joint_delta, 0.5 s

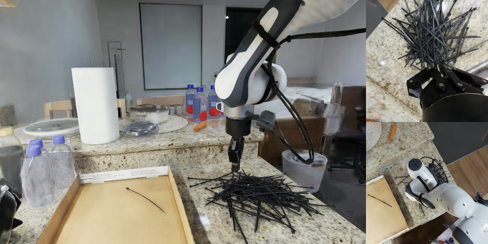R joints -1 3 -1 -138 -1 142 -39, 499 -16 87, 1 0 -100, -63 78 -1, 13. Camera 1 412 399, 87 -42 -25, -44 -90 -1

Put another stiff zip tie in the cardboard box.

R463490465490515497358499
